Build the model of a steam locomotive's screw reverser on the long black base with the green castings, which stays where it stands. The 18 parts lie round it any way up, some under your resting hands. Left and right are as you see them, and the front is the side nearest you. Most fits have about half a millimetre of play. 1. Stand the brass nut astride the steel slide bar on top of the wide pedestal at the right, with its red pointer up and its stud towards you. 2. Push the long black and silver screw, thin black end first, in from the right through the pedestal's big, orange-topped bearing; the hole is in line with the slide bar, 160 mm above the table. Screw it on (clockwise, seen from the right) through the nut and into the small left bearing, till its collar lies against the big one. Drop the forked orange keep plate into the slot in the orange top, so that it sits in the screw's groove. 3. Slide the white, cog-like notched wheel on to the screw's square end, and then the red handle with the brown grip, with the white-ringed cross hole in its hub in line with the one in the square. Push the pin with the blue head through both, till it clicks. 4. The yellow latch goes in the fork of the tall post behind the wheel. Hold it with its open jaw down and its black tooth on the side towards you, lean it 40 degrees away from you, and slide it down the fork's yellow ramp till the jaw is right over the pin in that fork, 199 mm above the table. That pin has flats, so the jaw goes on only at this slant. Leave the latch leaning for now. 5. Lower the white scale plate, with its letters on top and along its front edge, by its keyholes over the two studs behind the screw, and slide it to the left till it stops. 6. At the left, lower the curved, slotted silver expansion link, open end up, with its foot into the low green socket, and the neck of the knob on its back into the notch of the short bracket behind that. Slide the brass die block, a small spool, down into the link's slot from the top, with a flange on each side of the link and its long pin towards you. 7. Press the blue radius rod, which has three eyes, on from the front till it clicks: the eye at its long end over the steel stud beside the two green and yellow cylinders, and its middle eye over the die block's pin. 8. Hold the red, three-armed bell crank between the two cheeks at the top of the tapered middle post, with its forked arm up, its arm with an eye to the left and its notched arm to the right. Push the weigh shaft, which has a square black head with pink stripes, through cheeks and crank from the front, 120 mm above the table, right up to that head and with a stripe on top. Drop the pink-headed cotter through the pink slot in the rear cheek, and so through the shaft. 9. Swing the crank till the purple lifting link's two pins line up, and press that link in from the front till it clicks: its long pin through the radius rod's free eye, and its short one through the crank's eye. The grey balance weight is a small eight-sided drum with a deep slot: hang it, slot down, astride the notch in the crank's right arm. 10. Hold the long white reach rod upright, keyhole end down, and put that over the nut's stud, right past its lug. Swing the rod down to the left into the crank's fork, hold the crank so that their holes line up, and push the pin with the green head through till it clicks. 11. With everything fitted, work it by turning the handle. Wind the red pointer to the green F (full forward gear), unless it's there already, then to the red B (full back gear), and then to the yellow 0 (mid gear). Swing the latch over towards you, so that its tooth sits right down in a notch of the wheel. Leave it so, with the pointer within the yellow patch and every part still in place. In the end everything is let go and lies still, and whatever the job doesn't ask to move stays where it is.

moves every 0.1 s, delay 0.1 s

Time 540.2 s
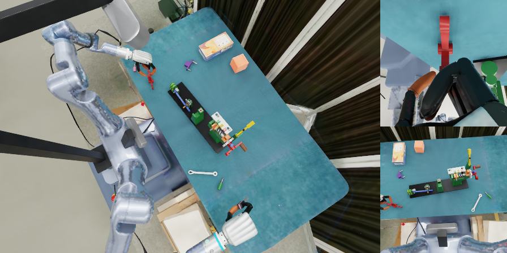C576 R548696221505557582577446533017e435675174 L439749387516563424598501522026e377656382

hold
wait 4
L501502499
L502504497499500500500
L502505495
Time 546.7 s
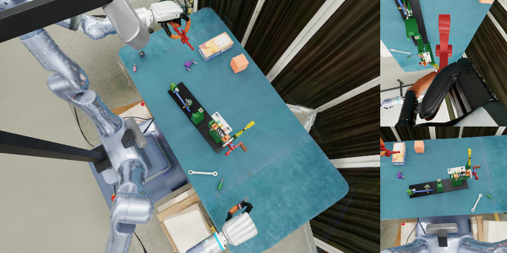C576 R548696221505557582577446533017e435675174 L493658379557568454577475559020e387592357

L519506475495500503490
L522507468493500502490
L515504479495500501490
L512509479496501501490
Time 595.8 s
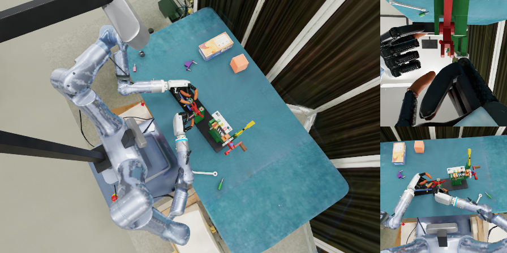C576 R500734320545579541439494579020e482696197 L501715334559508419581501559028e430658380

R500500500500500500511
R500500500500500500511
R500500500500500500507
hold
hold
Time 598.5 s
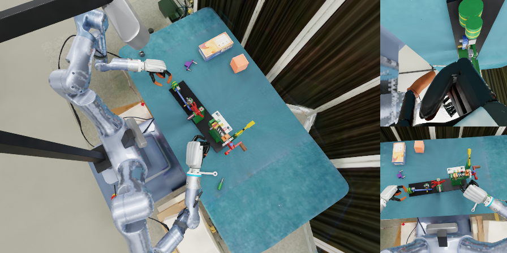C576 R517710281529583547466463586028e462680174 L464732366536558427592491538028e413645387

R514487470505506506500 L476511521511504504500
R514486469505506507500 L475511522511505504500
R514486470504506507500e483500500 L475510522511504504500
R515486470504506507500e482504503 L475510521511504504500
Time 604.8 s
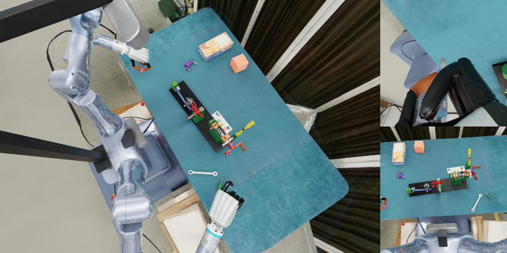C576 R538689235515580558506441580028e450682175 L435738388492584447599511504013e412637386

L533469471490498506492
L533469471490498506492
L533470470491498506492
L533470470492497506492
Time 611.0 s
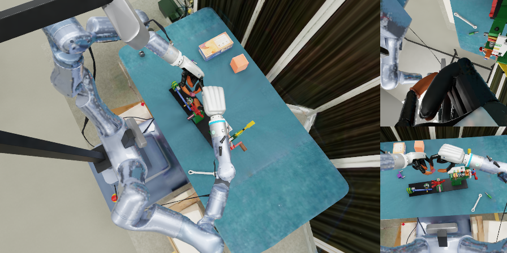C576 R505675325417545533506448585028e512665202 L500680328502542409589541521013e433589325

hold
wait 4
R497502501
R495503502
R495503501
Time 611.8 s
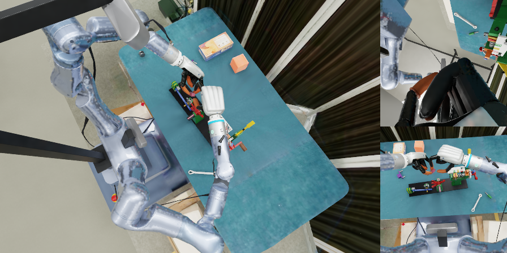C576 R503676326417545533506448585028e512665203 L500680328502542409589541521013e433589325

R497503501
R498503501
R498502501
hold
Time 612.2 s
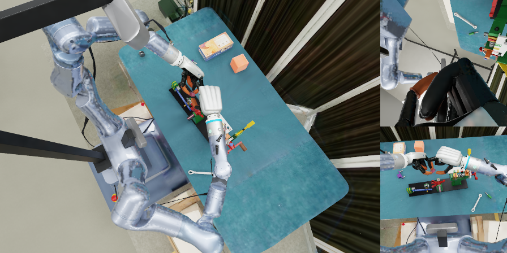C576 R502676326417546533506448585028e511666203 L500680328502542409589541521013e433589325

hold
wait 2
R500502500500501500486
R499502501500501500486
R499501500500500500483
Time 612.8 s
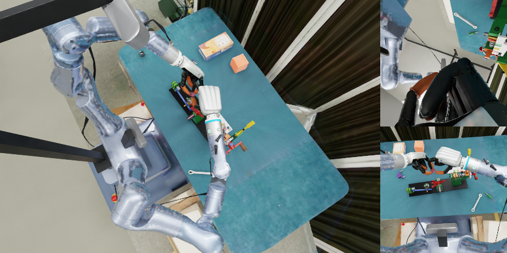C576 R501677326418546534506448585018e511666203 L500680328502542409589541521013e433589325

R500500500500500500488
R500500500500500500493
R500500500500500500493
R500500500500500500493
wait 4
L499500500500500500514
L499500500500500500514
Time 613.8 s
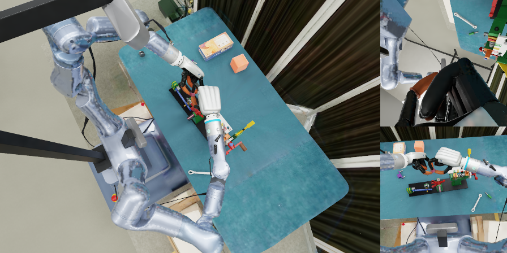C576 R501677326418546534507448585011e511667203 L500680328502542409589541521013e433589325

L500500500500500500509
hold
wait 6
L500497507
L499494512
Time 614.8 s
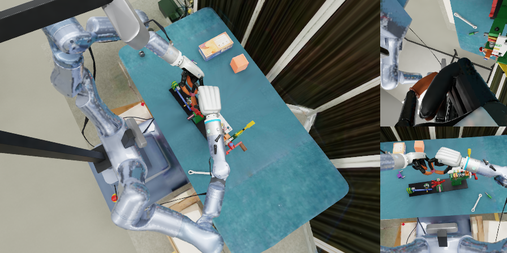C576 R501677326418546534506448585011e511667203 L500680328502542409589541521016e433589325

L499494513
L500495510
L500496508
L500496507
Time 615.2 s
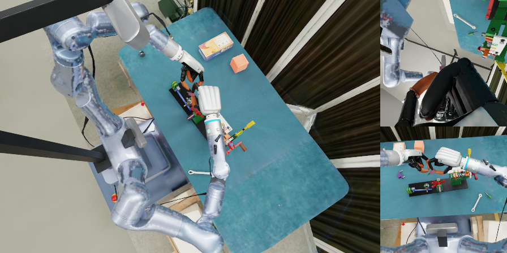C576 R501677326418546534506448585011e511667203 L500678333502543410588541521016e433589327

L499497507
L499497507
L500497507
L500497504
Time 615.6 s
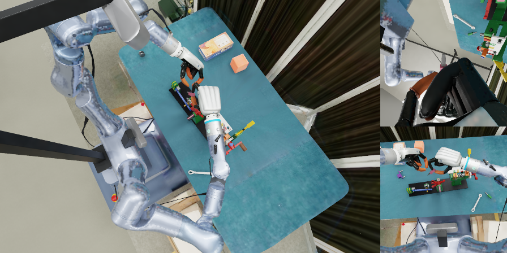C576 R501677326418546534506448585011e511667203 L500677336502543410588541521016e433589329

hold
hold
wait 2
L494498508
L488496516
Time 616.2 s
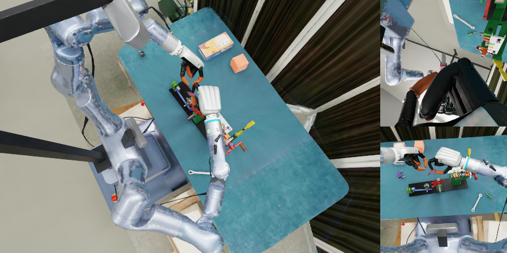C576 R501677326418546534506448585011e511666203 L499676337502542409589541521016e432589330

R502506500498498498493 L482494524
R504512501497496496493 L479493526
R504513501497496495493 L482494523
R503513501496495494493 L482494523
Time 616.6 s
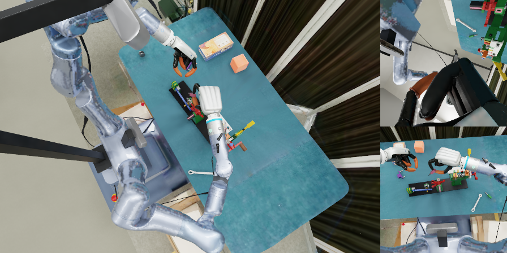C576 R503680327419549530502450587011e512666205 L492674346502543410588542521016e429588335

R504515502495493492493 L480493526
R505515502495492492493 L480493527
R504516501494492492493 L480493526
R505517501494492491493 L479493527
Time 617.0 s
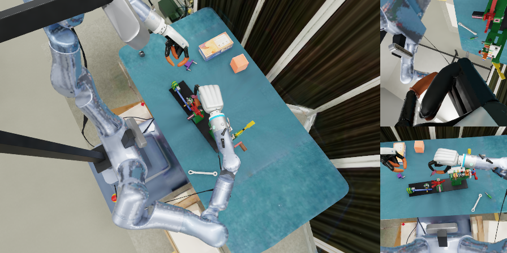C576 R505686327422559519489457590011e515663210 L484671356502542409589541521016e426588342

R505516501495492491493 L479493527
R504515501494492491493 L479493526e499506516
R504516501494492491493 L479493527e500508517
R505515501494492491493 L480494526
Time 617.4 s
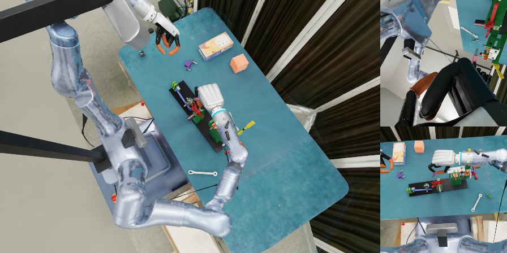C576 R507693328429570505474467591011e518659218 L475668367502542409589541521016e424590349

R506518501494491491494 L480494525
R505519502493490489494 L479493526
R503515501494493492494 L484495521
R504516502494492491494 L487496516
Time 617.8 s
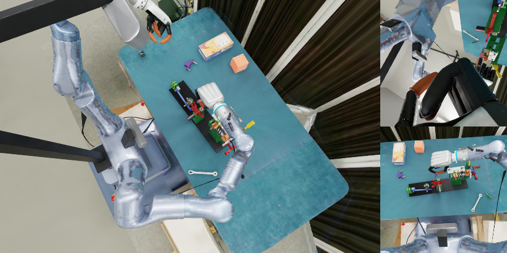C576 R510700328440579491459479589011e519655228 L467665378502543410588542521016e422594356

R507522502492490488494 L488495515
R505523502493490490494 L493497510
R504521501495492493494e495503525 L498499503
R503519500496495495494
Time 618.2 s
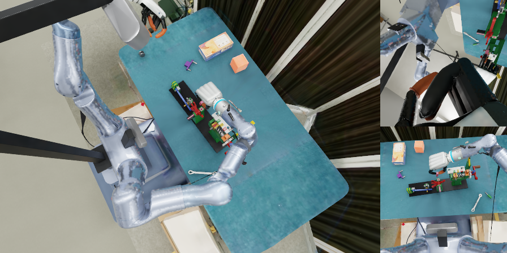C576 R513708329454586477446494584011e518653239 L463664383502543410588542521016e421596360

R501512501497496496494
R501510501498498498494
R500509500
R500509499
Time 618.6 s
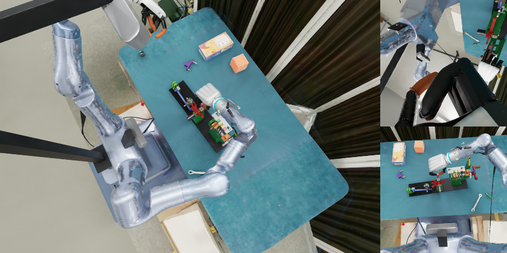C576 R514713330459587472442499582011e517654244 L463664383502542409588542521016e421596360

R501508499
R501508499
R500508499
R500507499499499499494
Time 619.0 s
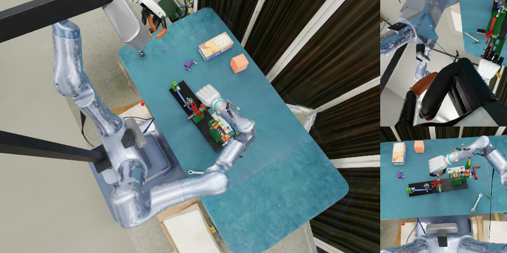C576 R514716330459587472442499582011e516656245 L463664383502542409588542521016e421596360

R501504499
hold
hold
hold
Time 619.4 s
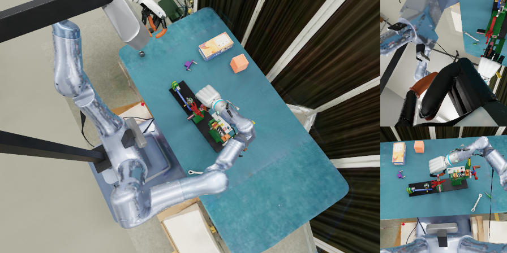C576 R514718329460587471442500581011e516656245 L463664383502542409588542521016e421596360

R499503500499502499494
R499505500498504498494
R501505500499502498494
R503504500
R501503500
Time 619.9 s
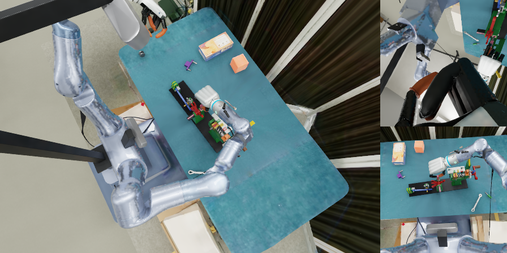C576 R514719330461587471444503583011e517656243 L463664383502542409588542521016e421596360

R500503500
R500503499
R500500500
hold
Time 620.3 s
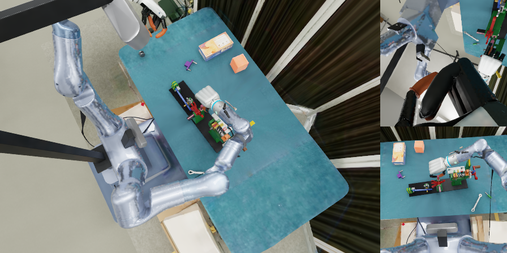C576 R514720330461587471444503583011e517657244 L463664383502542409588542521016e421596360

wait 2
R500500500
R500501500
R500502500
R500503500
R500503500
R499503500
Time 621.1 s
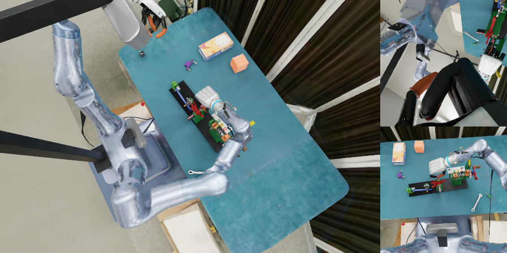C576 R514721330461587471444503583011e517657244 L463664383502542409588542521016e421596360

R499504499
R499504500
R499505500
R500505500
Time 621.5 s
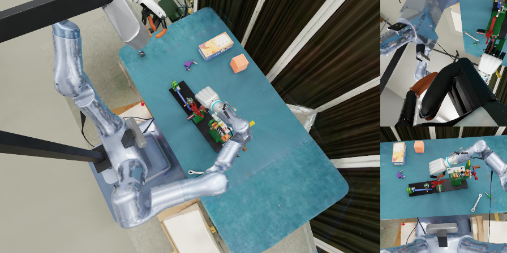C576 R514722329461587470444503583011e516658244 L463664383502542409588542521016e421596360

R499506500
R499507500
R499505500
R499502500
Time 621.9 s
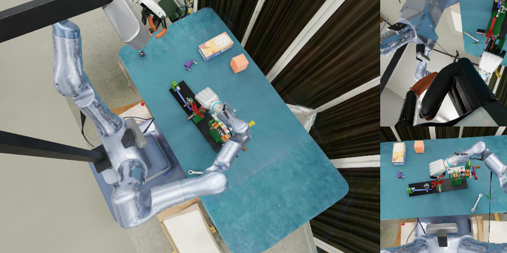C576 R514724330461587470444503583011e516659244 L463664383502542409588542521016e421596360

hold
hold
R500502500
R500502500
R500502500
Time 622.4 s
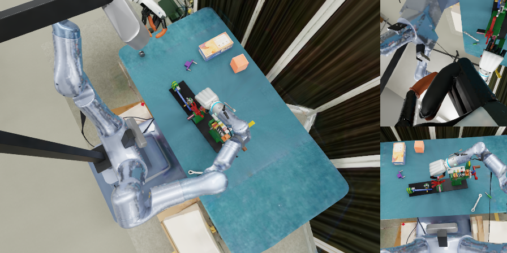C576 R514725330461587471444503583011e516659244 L463664383502542409588542521016e421596360

R500502500
R500502500
R500502500
hold
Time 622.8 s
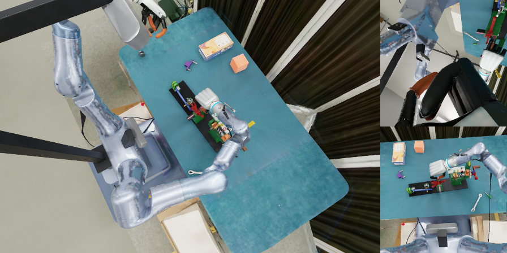C576 R514726330461587471444503583011e516660245 L463664383502542409588542521016e421596360

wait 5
R500499500
R500498499
hold
R501499499500500500514
R501499499500500500514
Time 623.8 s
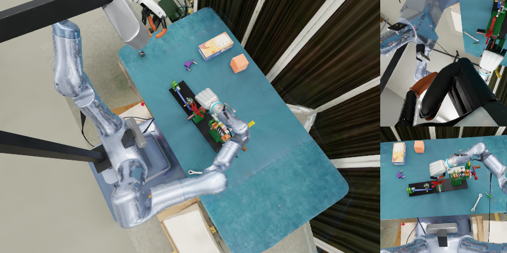C576 R514726330461587471444503583011e516660245 L463664383502542409588541521016e421596360

R500499500500500500509
hold
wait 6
R501489499 L503510504501499500507
R501478498 L506520507501498499507
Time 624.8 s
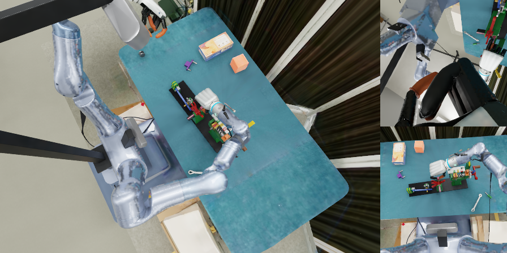C576 R514725329461587470444503583014e516659243 L463665383502543410589541522018e421596361

R505476486501502500500 L507529509502495499509
R507479475502504500500 L508532511504493499507
R511485474502505500500 L508529510504493499505
R511488473503506500500 L509528510504493499507
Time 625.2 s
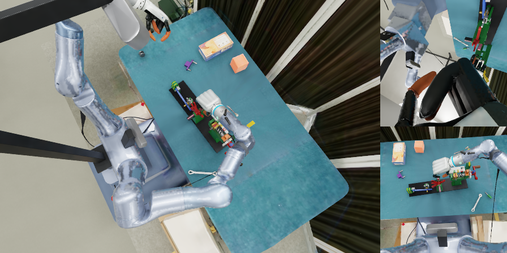C576 R515716323459587473447501585014e519655233 L466676388509548412588538530025e423598362

R509490469504508501500 L509531511504492499507
R511491466504509501500 L508532511504491498505
R511490466504510500500 L508532510504491498507
R511489467504510500500 L508533511504491499507
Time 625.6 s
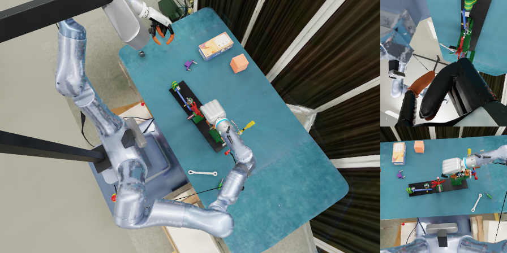C576 R518712310456588482456496590014e518654215 L470688392520554418585532541030e426600363

R511490467504509501500e485505457 L508533511504492499505
R510490467504509501500e482507459 L508533510504492498507
R510491465504509501500 L508533510504491498507
R510491466504510501500 L508533510503490499505e516520507
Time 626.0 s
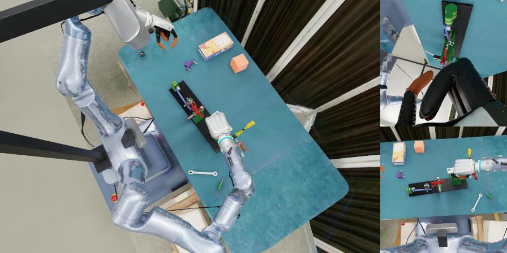C576 R522707296454588493468490594014e511655197 L474701398530559425581525553036e429605366

R510490467504510501500 L508533510503491499500e517523507
R509489467504509500500 L508534510504492498500
R509490466504509501500 L507534510504491498500
R508490466504509501500 L508534509504491498500
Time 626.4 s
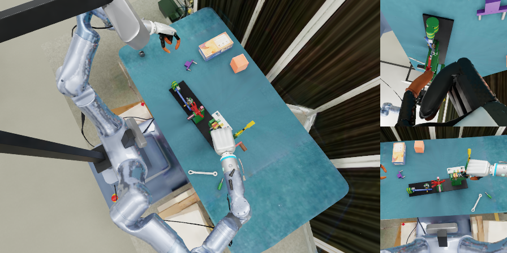C576 R526703283453588505482485597014e502655184 L477714403540564434575519564037e435615369

R509490466504509501500 L508534508504492498500
R508490466504509501500 L508534508503492498500
R508490466504509501500 L508534510504492499500
R508490466504509501500 L508534510505492499500
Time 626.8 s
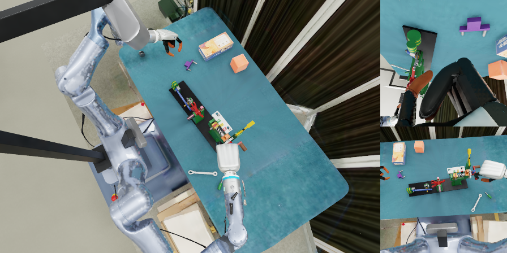C576 R529699269453587516495479598014e490655174 L481727408550567445567511574037e441628371

R509490467504509501500 L508534509504492498500
R509490467505509501500 L508534508504492498500
R509490466505509502500e476507491 L508534509504493498500
R509490466504510502500 L508534508504493498500
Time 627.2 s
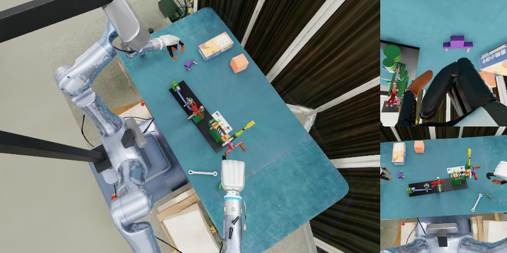C576 R533695255455585527507473596014e480656169 L485740413557569456558503581037e445642370

R505495481502506500500 L504521504502496499500
R504495484502504500500 L505519500500498500500
R505493481503504500500 L507520503
R506494479502504501500 L506522500500499500500
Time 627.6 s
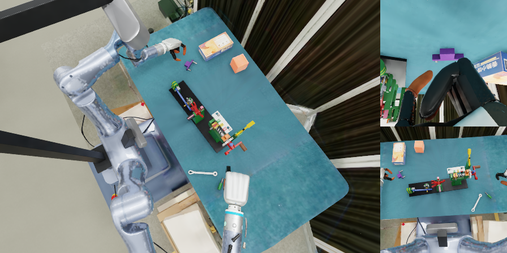C576 R535692246457584534516469594014e475657167 L488749416561570462553499585037e446653368

R503495483502503501500 L504517501
R503496487 L504514500500499500500
R503497489501502500500 L504511499
R502497492 L504509496e498506500
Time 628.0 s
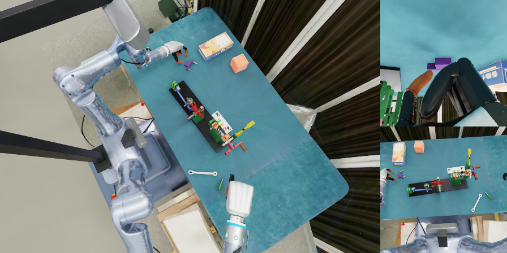C576 R537691239458582538520468593014e473656166 L490755417562570463552499585037e446659367

R502497492 L503507496
R502497492 L503507496
R502498493 L504507497
R502497494 L504508496
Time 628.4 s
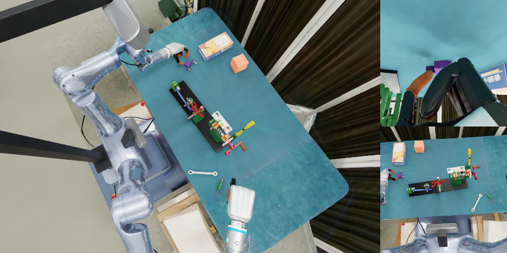C576 R538690236458582538521467592014e472656166 L492758416562570463552498585037e445661367

R502498496 L502506497
R501498498 L500504497
L499502499
hold
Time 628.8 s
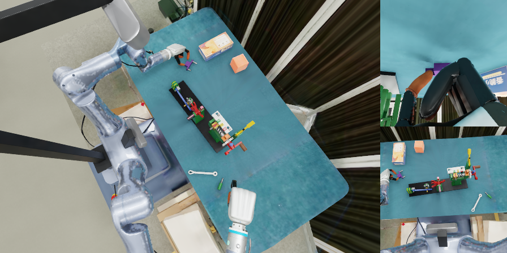C576 R538689235458582538521467592014e473656166 L493759415562570463552499585037e446662366

L500501499
L500501498
L500501498
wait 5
L501503498
L503504498
L504504498
L503503499
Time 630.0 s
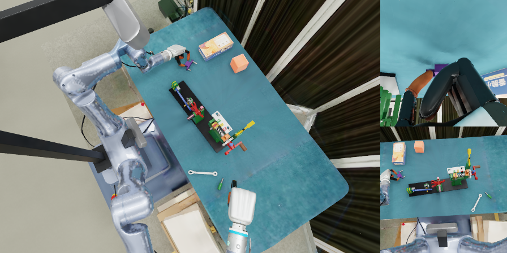C576 R538689235458582539520467592014e473656166 L493760414561570463552499585037e446663366

L502503498
L502503499
L502502499
hold
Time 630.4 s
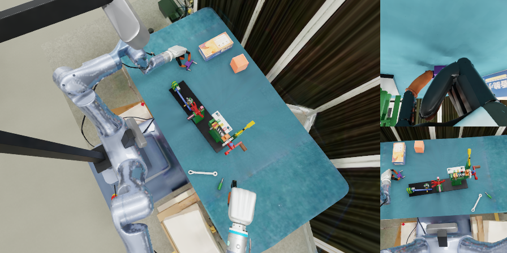C576 R538689235458582539520467592014e473656166 L494761414561570463552499585037e446664365

hold
hold
L500501500500499500492
L501502500500499500492
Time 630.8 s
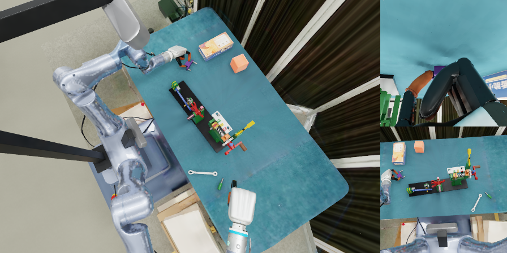C576 R538689235458582539520467592014e473656166 L494761414562570463552499585037e446664365

L501501499500500500465
L500500500500500500467
L500500500500500500474
L500500500500500500474
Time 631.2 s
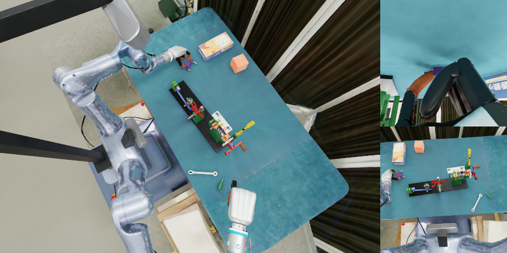C576 R538689235458582539520467592014e473656166 L494762414562570464551499586031e446663365

L500500500500500500474
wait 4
L500488500
L500476499
L503461492
L504453483499500500490
L505451475493497500490
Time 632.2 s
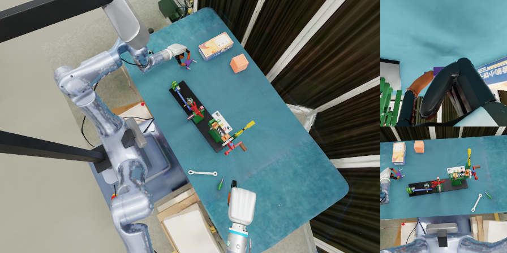C576 R538689235458582539520467592014e473656166 L494751410561570463552500586031e450653364

L505452470489495500490
L505455466487495501490
L505456466487495501490
L505456465486495500490e483440488
